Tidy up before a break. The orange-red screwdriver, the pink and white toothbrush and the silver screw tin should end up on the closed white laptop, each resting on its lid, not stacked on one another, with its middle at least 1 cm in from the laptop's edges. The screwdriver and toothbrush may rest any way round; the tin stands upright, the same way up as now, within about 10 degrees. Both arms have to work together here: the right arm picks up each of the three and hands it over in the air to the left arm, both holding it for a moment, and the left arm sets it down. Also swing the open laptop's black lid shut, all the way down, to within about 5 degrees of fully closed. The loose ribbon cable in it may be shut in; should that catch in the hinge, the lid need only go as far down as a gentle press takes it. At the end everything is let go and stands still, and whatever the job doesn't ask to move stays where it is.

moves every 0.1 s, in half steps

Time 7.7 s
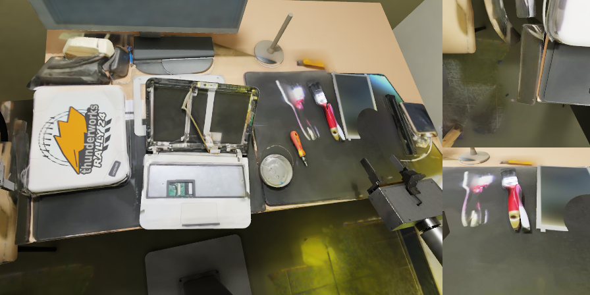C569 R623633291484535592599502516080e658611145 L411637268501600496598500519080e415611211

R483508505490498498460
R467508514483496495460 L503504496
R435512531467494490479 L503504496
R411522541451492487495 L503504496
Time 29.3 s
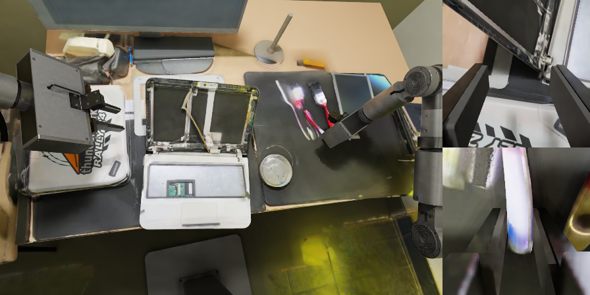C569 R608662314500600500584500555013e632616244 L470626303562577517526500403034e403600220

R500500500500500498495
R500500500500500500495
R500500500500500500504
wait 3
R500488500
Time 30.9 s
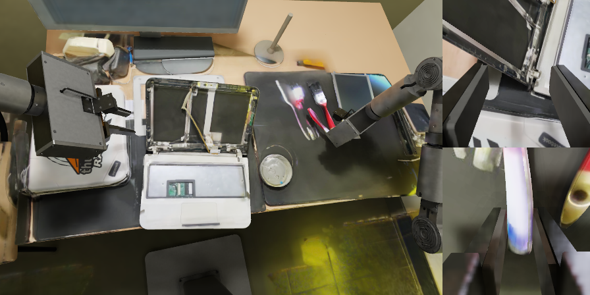C569 R606652311501600499582500558013e630614247 L478622299561577517527499404034e407601221

R440430459502472500500 L614460451502506498500
R420430447502464500500 L623464449
R408436445502460502500 L621474447500506498500
R400438447502456502500 L619480448500506498500
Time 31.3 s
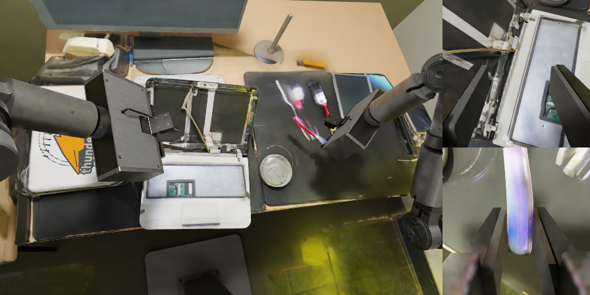C569 R590638299501600499563500577013e622612249 L502616289562577516525500403034e419604223

R395446453502454500500 L588488463
R390450456502454500500 L560494474502504498500
R383456463500452500500 L529498487
R377460470500450500500 L509500494
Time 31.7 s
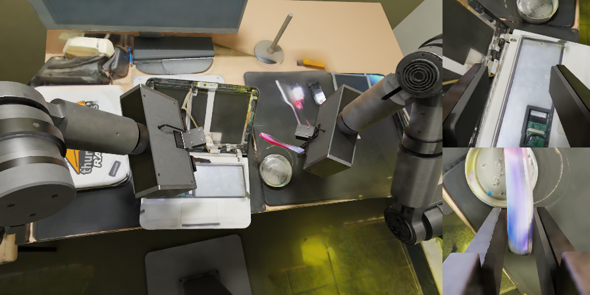C569 R566628291501600499533500595013e609606253 L512615284562577515523500403034e426605224

R374468479502450500500e432456526
R373478485502448500500e435452525
R379486497500450500500
R384492502500456500500
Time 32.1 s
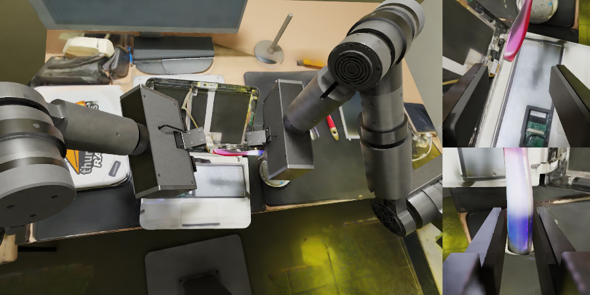C569 R541625288500600499496501600013e595597257 L513615284562577515523500403034e426605224

R414496503500468500500
R443498502500478500500 Le487494504
R473498501500490500500 Le487494504
R492498501
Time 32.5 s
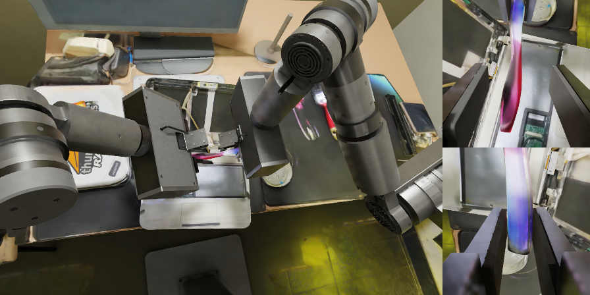C569 R531625289500600499483501598013e588592258 L514615283563576515523500403034e425605224

hold
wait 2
L501514504500504500500
L503526507500510500500
L501538506498508500500
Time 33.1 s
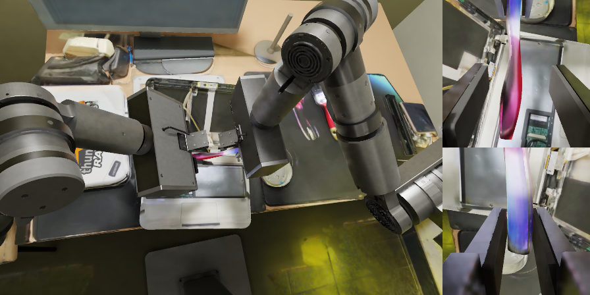C569 R531625289500600499483501598013e588592258 L514618284563576512518500402034e425605223

L501546506498506500500
L502538502
L500528498
L500514498500500500467
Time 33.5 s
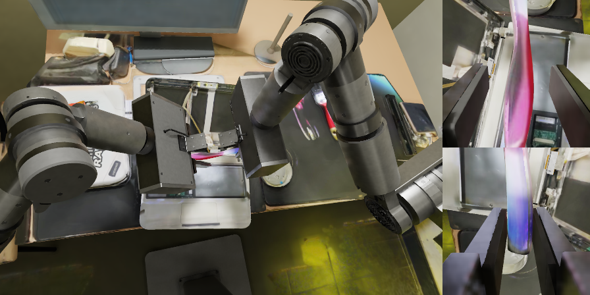C569 R531625289500600499483501598013e588592258 L514624285564576511517500401034e424606222

L500504498500500500467
L500500500500500500486
L500500500500500500487
L500500500500500500487
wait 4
R500500500500500500514
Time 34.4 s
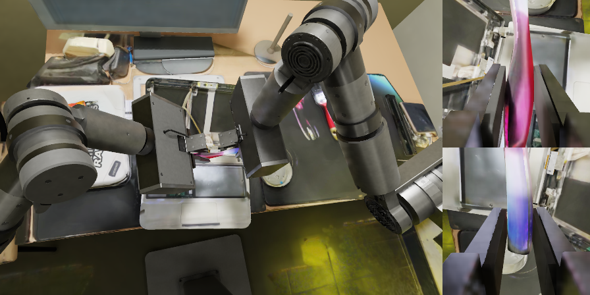C569 R531625289500600499483501598017e588592258 L514625285564576511517500401014e424607222

R500500498500500500513
hold
hold
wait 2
R514496502 L488500498
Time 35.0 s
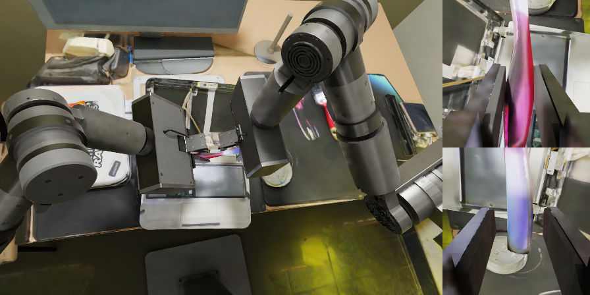C569 R531625289500600499483501598026e588592258 L514625285564576511517500401014e424607222

R528492503502500502500 L474500495
R557502498501502518500 L441500500500496500490
R585516491500502533500 L414500503
R605548480500506543500 L392502513500494502490
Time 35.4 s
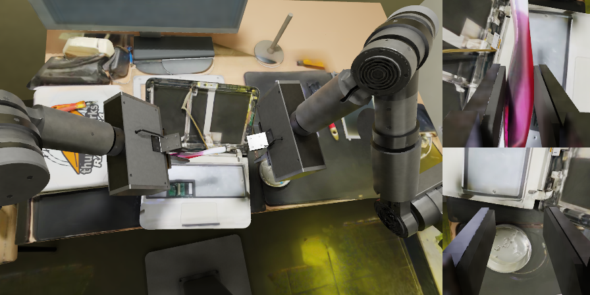C569 R543625287482598501482496598026e604603253 L501625285564576512518500402014e415607218

R613572471501508553500 L376502520500490502490
R611588469499508551500e671610362 L373508526500490500490
R606596466498508546500e660586344 L373514530500490500490
R582576474498506532500 L372518532500488502490
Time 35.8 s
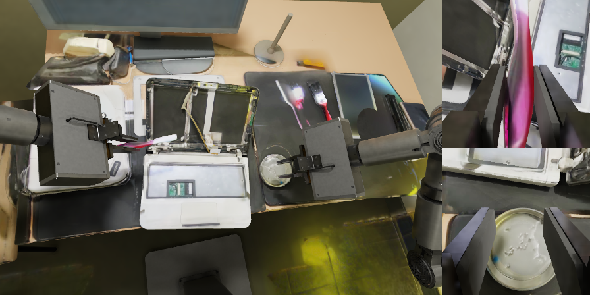C569 R562640282447585503488489599026e634623229 L476626290563576516524500403014e401605213

R559556478496504520500 L372522532500490502490
R526528488499502508500 L374526534500490500490e461490479
R511512494 L378530537500488500490e468490484
L390532533500490500490
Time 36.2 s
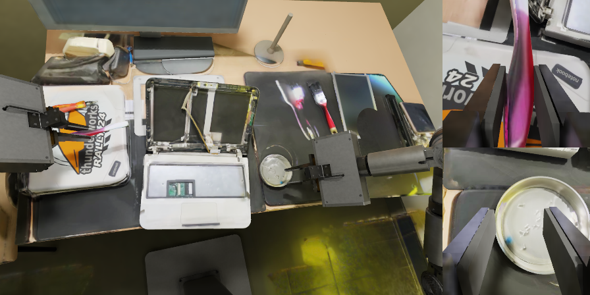C569 R567645280442581504490489599026e641626219 L451632297562576520530500405014e393602209

L392532534500492502490
L422524525498494502490
L448514517498494500490
L476506510
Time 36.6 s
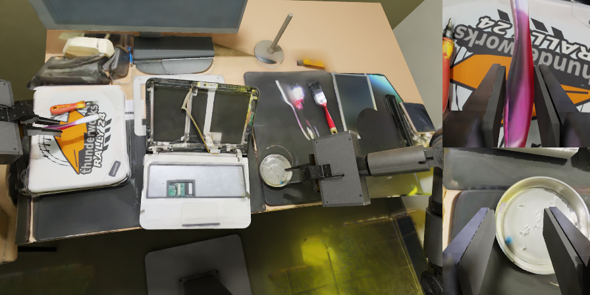C569 R567645280442581504490489599026e641626219 L436637301561577521534499406014e388599208

L493500503
hold
hold
R496518491 L495522515
R491536480 L493542529
